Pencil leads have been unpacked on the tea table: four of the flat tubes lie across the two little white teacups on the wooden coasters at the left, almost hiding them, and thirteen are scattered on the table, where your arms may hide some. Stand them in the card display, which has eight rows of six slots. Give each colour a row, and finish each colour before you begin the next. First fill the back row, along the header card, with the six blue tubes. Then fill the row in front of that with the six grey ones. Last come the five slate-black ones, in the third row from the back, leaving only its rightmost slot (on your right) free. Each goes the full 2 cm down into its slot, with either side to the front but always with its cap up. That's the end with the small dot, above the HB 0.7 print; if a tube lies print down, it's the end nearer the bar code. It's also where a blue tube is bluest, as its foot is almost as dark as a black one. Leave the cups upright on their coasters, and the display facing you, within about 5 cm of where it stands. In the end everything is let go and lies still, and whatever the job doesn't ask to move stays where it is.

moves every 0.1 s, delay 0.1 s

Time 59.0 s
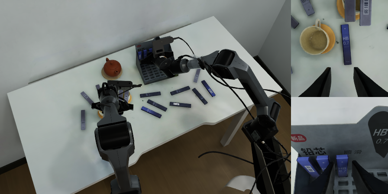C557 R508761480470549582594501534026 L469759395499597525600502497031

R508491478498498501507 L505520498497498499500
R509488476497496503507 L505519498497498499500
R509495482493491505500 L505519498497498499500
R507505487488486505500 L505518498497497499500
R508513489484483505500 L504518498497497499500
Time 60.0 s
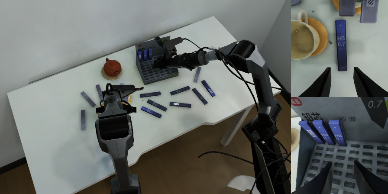C557 R517765469448567553581520554032 L472768395500598520600500501031

R530502465480490493500 L501515498498498500500
R533502465481492491500 L501514497
R529502472485496491500 L501512497
R533504478488498490500 L501511496
R538506482489500489500 L501511496
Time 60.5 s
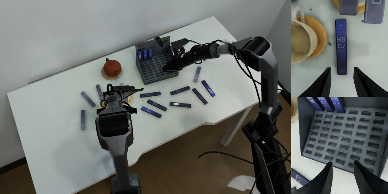C557 R528766458450582528577528557032 L472771395499598519600500503031

R541508485489500488500 L501512496
R543509487490501487500 L501512497
R545511488490501487500 L501511497
R546511489491502486500 L501511496
R548510489491502486500 L501511496
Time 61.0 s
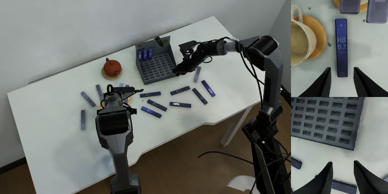C557 R544769453464592516582522553032 L472773396499598519600500503031

R548509489492502486500 L501511496
R549508489492503486500 L501510496
R534505491495502490500 L501509496
R532503491495502490500 L501509496
R531501491495502489500 L501509496
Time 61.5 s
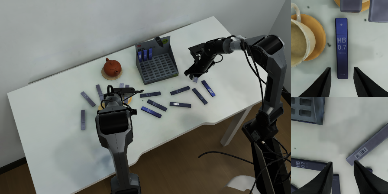C557 R560772451481598508586513549032 L472774395499598519600500503031

R533501491495502489500 L501509496
R531501491495503489500 L501509496
R521501493496502493500 L501509496
R516504494497502493500 L501509496
R513506495497502494500 L501509496
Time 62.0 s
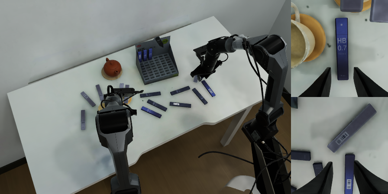C557 R570773449493600503588505547032 L472775396499598519600500503031

R512508495497502493500 L501509496
R510508494497501494500 L501509495
R507509495497501496500 L502509495
R504510496 L502509495
R503511496 L501509496
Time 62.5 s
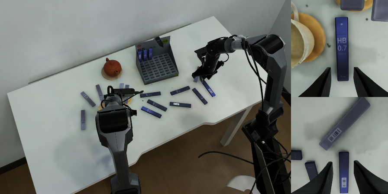C557 R573775449498600502589501546032 L472776395499598519600500503031

R502512497 L501509496
R502510497 L501508496
R502508497 L501507496
R502505497 L501507496
R503504497 L502507496
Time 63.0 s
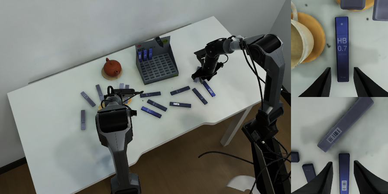C557 R573777448499600501589501546032 L472777395499598519600500503031

R503504497 L501506496
R502504497 L501504498
R501503498
hold
hold
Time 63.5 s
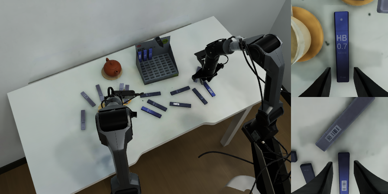C557 R573778448500600500589500545032 L472778394499598518600500503031

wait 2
R501503500 L501503500
R501506500 L501506500
R502508500500501500500 L501508499499500499500
R502508500 L501508499
R502507500 L500507500
R501507501 L499506500
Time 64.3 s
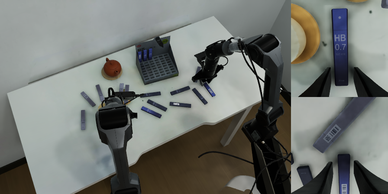C557 R574780447500600500589500545032 L472781394500598517600500503031

R501504501 L499504500
R501502501 L499503500
L499503499
L499503499
L499503499
L499503499
R501500501500501500478 L499503498500499500478
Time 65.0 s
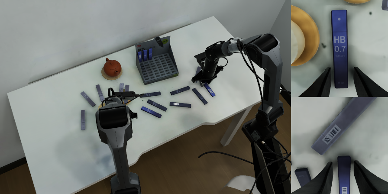C557 R574782447500600500589500545032 L472781395500598518600500503031

R501500501500501500478 L499503499500499500478
R501500500500501500488 L499503498499499500489
R500500500500500500493 L499502496498500500493
R500500500500500500493 L499501497499500500493
R500500500500500500493 L499501497499500500493
L499501496
L499501496
L499502496
L500501497
L500501497
L500501497
L500501497
L500501497
L500501497
L500501498
L501501498
L501501498
L500501498
L500501498
hold
R500493500 L500492499
R500486500 L500483499
R501480501500498500490 L505473491500502501490
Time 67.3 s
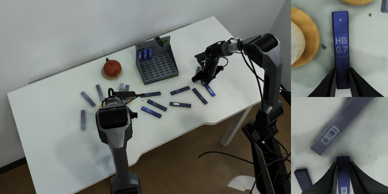C557 R574782447500600500590500544017 L473781395500598518600499503017

R500475503500496500490 L509463486502504502490
R499477504501495500490 L508465491504504502490
R499482508501492500490 L516468492506507501490
R501486512501489500490 L524471491507508501490
R502488515501487500490 L530471489507510501490
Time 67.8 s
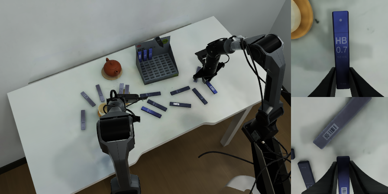C557 R575777448500600499587500549017 L477773385501599515600500498017

R503489516501486500490 L536475492507511500490
R504491516500485500490 L539479496507512500490
R504493515500485500490 L542482499507512499490
R504495515500485500490 L543487503506512499490
R503497515500485500490 L545491507506512498490
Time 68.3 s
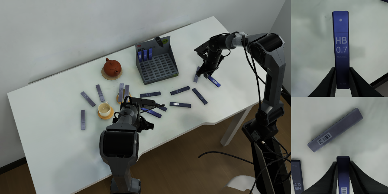C557 R577774455500600501577499564017 L491768378503599517598500481017

R503498515500486500490 L545494510505512498490
R503499516499486500490 L546499514505512498490
R503499516499486500490 L547501519505511498490
R503499515499486500490 L547501524506510497490
R502499514500485500490 L545501525507510497490
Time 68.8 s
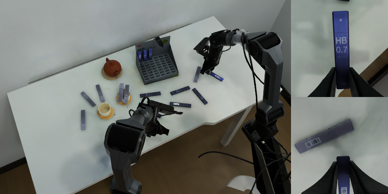C557 R579775461500600501563499578017 L508771377506599513593499464017

R501500512500485500490 L540502524506509498490
R501499511499487500490 L535500523506507498490
R500498507499491501490 L526496521506504497490
R499501504499495501490 L520497520507503497490
R497504501 L516500519507503497490
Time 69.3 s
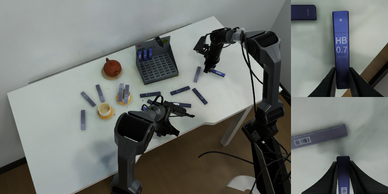C557 R581777465501600501549499587017 L518776379507599511589499454017

R496506501 L516501519507503497490
R496506501 L515499519507503497490
R496503502 L514495518507502497490
R496503502 L512495518507502497490
R496503501 L512496517507502497490
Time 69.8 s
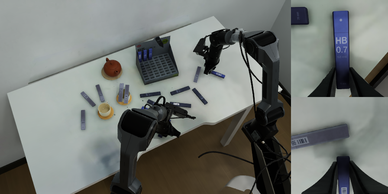C557 R581780465501600500548500588017 L519780380507599511588499453017

R496505501 L511498516506501497490
R497506500 L510500515505501498490
R497503500 L509499513505501498490
R497501500 L509497512504501498490
R497500500 L509497512504502498490
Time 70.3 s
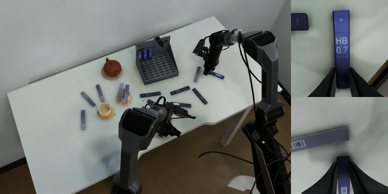C557 R581782465501600500548500588017 L520781381507599513588500453017

R497499500500499501515 L509497512504502498515
R497499500500499501515 L509497512504501498515
R497500500500499501511 L508497512504501498511
R497499500 L507497509504501499500
R498499499 L506497507503501499500
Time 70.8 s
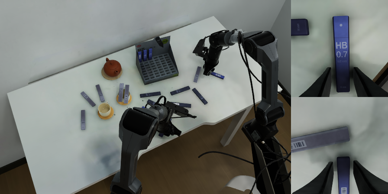C557 R581782466501600500547500588030 L521781383508599514588500453030

R498499500 L505497506
L503498505
L502498504
L502498503
L502498502
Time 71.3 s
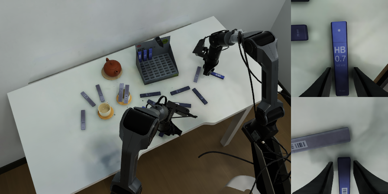C557 R580782465500600500547500588030 L522781384509598516588500452031

L501498501
L500498501
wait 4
R500490500 L500496501
R500481500 L500494501
R496478495498507500500 L500491500
R493478489495514500500 L499489499
R487482479492520500500 L499487499
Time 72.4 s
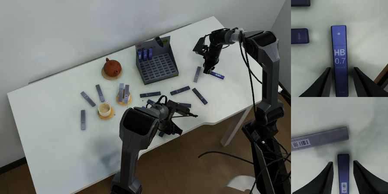C557 R580778465500600499549501587030 L522780384509598516587500452031

R482485471491522500500 L499486499
R478487465490523500500 L497482498500499500500
R475488463490523500500 L495479496501497499500
R475490461489523499500 L491478496501496499500
R475492460489523499500 L487480496501495499500
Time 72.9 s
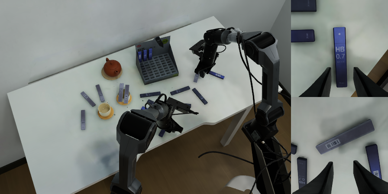C557 R572774454499599487572510569030 L522774385510598518588500452031

R484494471492516499500 L487488495500496500500
R484495470492516499500 L485489494500496500500
R481496466491517498500 L483488493500496500500
R486496473492514498500 L486490493499497500500
R484496470492515498500 L486489493499497501500
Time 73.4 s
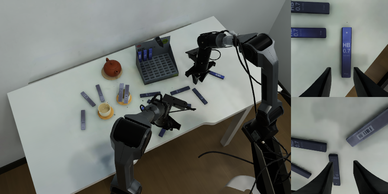C557 R563773443496597477586515548030 L519768385511597522590500457031

R481497467491517498500 L484488493500496501500
R486497473492514498500 L487491493500497500500
R484497470491515498500 L485490494500496500500
R481497466490517498500 L484489493500496500500
R487498473492514497500 L486491493499497500500
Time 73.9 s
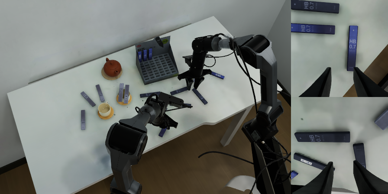C557 R555772433492595469594517529030 L515763384510596524592500460031

R484498470491515497500 L486490493500497500500
R481499468489517497500 L484488493500496500500
R487499474491514497500 L487491493500497500500
R484500471490515496500 L487490493500497500500
R482502468489517496500 L485489492500496500500
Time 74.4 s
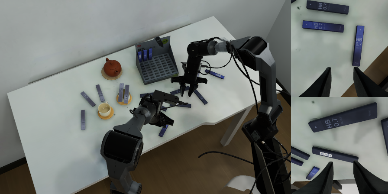C557 R546771423487592462598517508030 L511759384510596527594500465031

R477503463487520495500 L482486491500495500500
R474504461487521495500 L481485491500495500500
R473505463487522495500 L481485491501495500500
R474505465488522495500 L482486491501496500500
R484505476491516496500 L487491492500497500500
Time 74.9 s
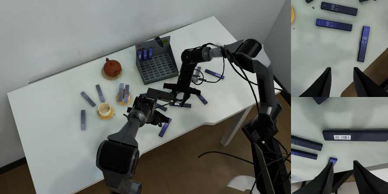C557 R536771409480586453597512480030 L505752383509595531596500471031

R487503479492515495500 L487492492500497501500
R488502479492515495500 L487492492500497500500
R490502481492515495500 L488492492
R494505483493512496500 L487491492500497500500
R497508488495510496500 L488491492500497500500
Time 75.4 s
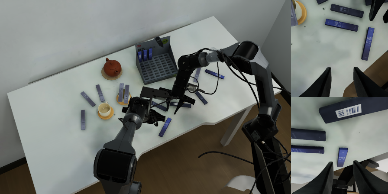C557 R529771401474582449592505461030 L501748382508594534597501475031

R499510490496508497500 L489491492500497500500
R501508493497506497500 L492494493
R502508495498504498500 L493495494500498500500
R503508497498502498500 L493495495
R503510497 L492493495500498500500
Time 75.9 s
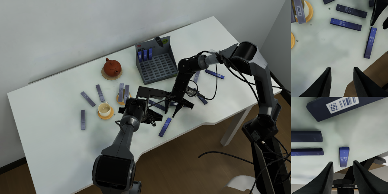C557 R528773399471581449589502454030 L498745381507593536598501478031

R503511497 L491493494500498500500
R503510497 L492493495500498500500
R503507498 L495494496
R503505498 L497496497
R504504497 L498497497
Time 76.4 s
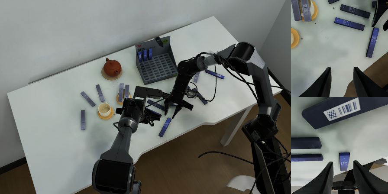C557 R528776399472581448588501453030 L496743380506593536598501481031

R504503497 L498497498
R504503497 L498497498
R504503498 L498497497
R503502498 L499498498
R502502499
hold
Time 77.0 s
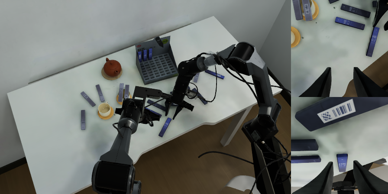C557 R529777398472581448588500453030 L495743380506593536598501481031

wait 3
R496501496
R494502493501500500500
R492503491
R492502491
R495504494500500500500
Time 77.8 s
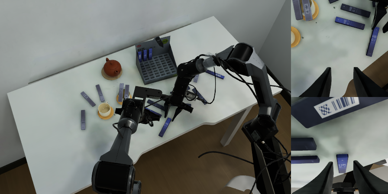C557 R528778396472581448589500454030 L495743380506593536598501481031

R497506497
R498505499
R499505500
R499505500
R499504500
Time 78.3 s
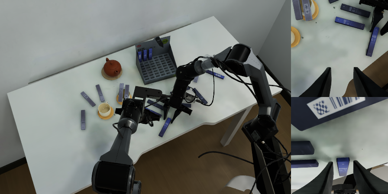C557 R527780395472581448588500453030 L495743380506593536598501481031

R499503500
R500502500
R500502500
R500502500
R500503500
R500502500501499500479
R500502500501499500479
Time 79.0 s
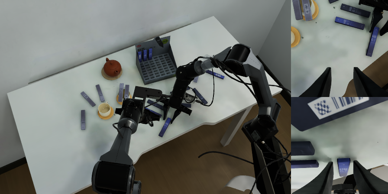C557 R527780395472581448588500453025 L495743380506593536598501481031

R501502500500499499489
R501502500500499499493
R500502500500500499493
R500502500500499500493
hold
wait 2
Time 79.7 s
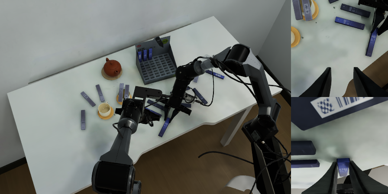C557 R526780395472581448588501453017 L495743380506593536598501481031

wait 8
R501492500
R501482500
R501475503505500502490
R501468506509499506490
R499465514515499511490
R498467522518499513490
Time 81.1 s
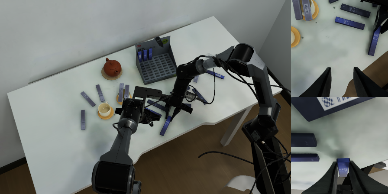C557 R527776396472584453589504455017 L495743380506593536598501481031

R498470530521499514490
R498471534522499515490
R499473538523499515490
R499474541523499514490
R499475543523500513490
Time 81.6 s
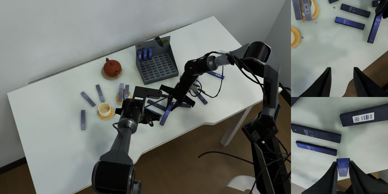C557 R527769407460588475588530463017 L495743380506593536598501481031

R499475544524500513490
R499475543524500512490
R499474543525500511490
R499471543525500510490
R499469543525501510490
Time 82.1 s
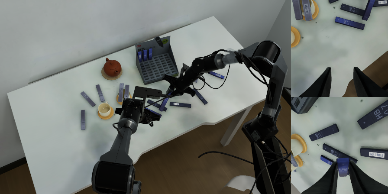C557 R527765423449586501584550478017 L495743380506593536598501481031

R500466542526501510490
R500464542526501509490
R500463541526502507490
R500464540526502506490
R500468539526503504490
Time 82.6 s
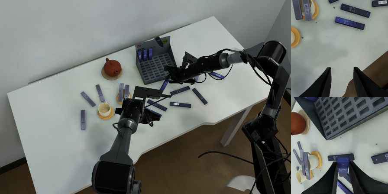C557 R526758438442576528579561498017 L495743380506593536598501481031

R499471537527503502490
R499474536527504500490
R499479535526505498490
R498481533525505496490
R496480532525505496490
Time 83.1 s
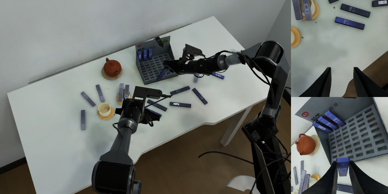C557 R526753452444563554581556517017 L495743380506593536598501481031

R495477531525506496490
R495475531525506496490
R496474529525506495490
R496473528525507495490
R496474525525507495490
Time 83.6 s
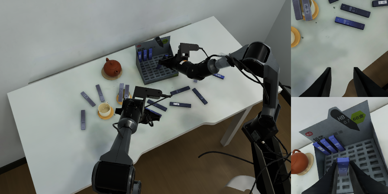C557 R524750463453547575587539530017 L495743380506593536598501481031

R497475523524508495490
R496482522519507496490
R495488521515506498490
R494495521509504500490
R493497519505502502490
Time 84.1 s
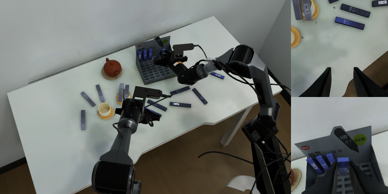C557 R521749471462531587592523532017 L495743380506593536598501481031

R495494515503501502490
R497492514503501503490
R498492513502502504490
R498493512502502504490
R500491510502502504490
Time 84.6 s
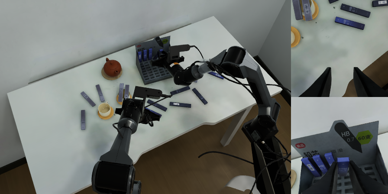C557 R519754474462530588592520533017 L495743380506593536598501481031

R500490510502501504490
R501490510502501504490
R500490510502502504490
R500490509502502504490
R501490508502502504490
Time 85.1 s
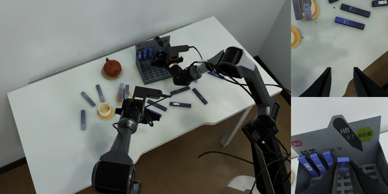C557 R518756476462529588592521533017 L495743380506593536598501481031

R502490506501502503490
R503490506501502503490
R503490506500502503490
R503490506500502503490
R503490506500501503490
R502491505
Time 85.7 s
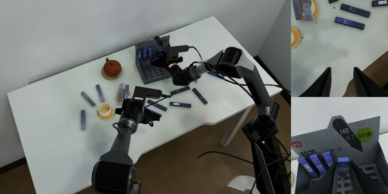C557 R518756476462528588592521533017 L495743380506593536598501481031

R501491503
R499492501
R498493500
R498494500
R499496500
